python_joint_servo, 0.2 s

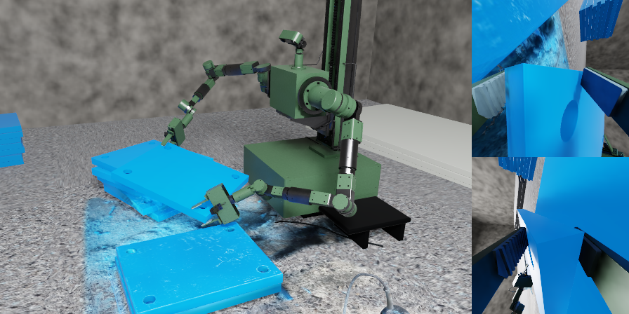R joints -15 33 -12 -98 38 8 119, 588 -330 266, 69 54 -48, -23 -47 -85, 55. L joints 65 59 -30 -97 8 37 -136, 558 241 145, 79 -35 -50, 39 -33 86, 78. Camera 938 1742 965, -32 -88 -34, -94 34 0
right.servo_j([-0.267, 0.569, -0.205, -1.706, 0.661, 0.137, 2.074])
right.gripper.move(0.055)
left.servo_j([1.135, 1.030, -0.521, -1.694, 0.147, 0.644, -2.376])
left.gripper.move(0.078)

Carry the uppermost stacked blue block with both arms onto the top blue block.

right.servo_j([-0.286, 0.561, -0.184, -1.715, 0.659, 0.143, 2.073])
right.gripper.move(0.018)
left.servo_j([1.127, 1.027, -0.517, -1.690, 0.138, 0.637, -2.371])
left.gripper.move(0.040)
